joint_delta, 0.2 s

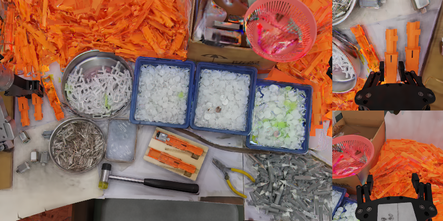R joints -5 14 31 -126 3 50 44, 462 -339 243, 93 22 -28, 24 -97 2, 70. L joints -91 67 115 -85 43 -54 -29, 407 368 31, 7 -20 -98, -14 97 -21, 26. Camera 118 14 1062, 25 2 -97, 7 -100 0

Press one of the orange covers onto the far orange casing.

L503495501504504503504499
